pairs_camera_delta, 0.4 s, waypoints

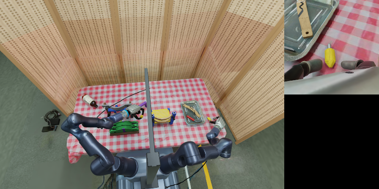R 630 231 1338, -35 -19 92, 88 -40 25, 34, tips -11 91 121, -27 119 148, -30 76 98, -43 78 82, -58 81 72. L -3 170 1135, 62 66 42, 47 -74 48, 21, tips -3 92 115, 16 111 146, 17 78 90, 32 83 76, 51 85 69. Camera 1282, -2 -56 -83

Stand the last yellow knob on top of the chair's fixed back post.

R: grip=+6 thumb thumb_x=+0 thumb_y=+0 thumb_z=+0 index index_x=+0 index_y=+0 index_z=+0 little little_x=+0 little_y=+0 little_z=+0 | L: position x=+44 y=-16 z=+0 rotation rx=-3.8 ry=+5.0 rz=-5.6 grip=-21 thumb thumb_x=+0 thumb_y=+0 thumb_z=+0 index index_x=+0 index_y=+0 index_z=+0
